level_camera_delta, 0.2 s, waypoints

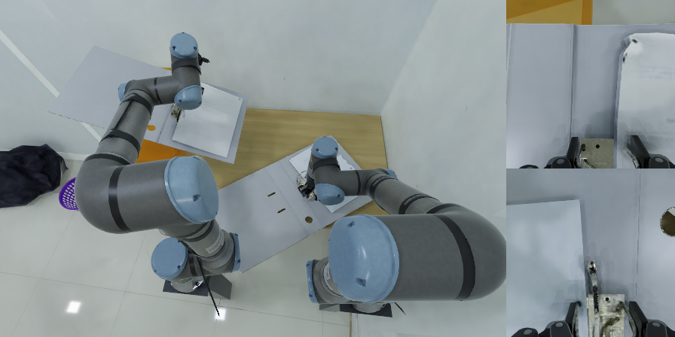R 169 953 448, 0 100 0, -89 0 -46, 51. L -317 697 749, -32 89 32, 92 37 -11, 51. Camera 1004, -6 86 51, 100 7 0

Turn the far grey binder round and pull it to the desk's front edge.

R500500465499533500459 L499500500500500500460
